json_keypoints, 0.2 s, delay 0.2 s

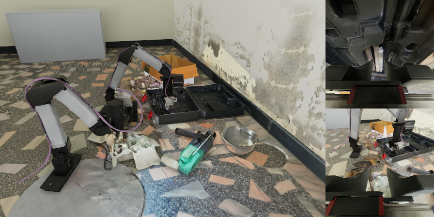R 242 -47 196, 1 100 0, 100 -1 0, 56. L 384 323 53, 6 0 -100, -95 -32 -5, 36. Camera 523 -958 729, -12 87 -48, 99 13 0
{"right": {"points": [241.4, -166.9, 196.4, 204.1, -46.6, 196.4, 280.3, -47.1, 196.4]}, "left": {"points": [377.9, 323.1, 172.6, 357.8, 314.3, 51.3, 411.1, 332.4, 54.3]}}

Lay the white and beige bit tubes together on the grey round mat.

{"right": {"points": [241.3, -166.9, 196.3, 203.6, -46.7, 196.2, 280.5, -47.2, 196.1]}, "left": {"points": [381.9, 323.6, 156.8, 357.1, 315.4, 36.4, 410.0, 333.3, 37.2]}}
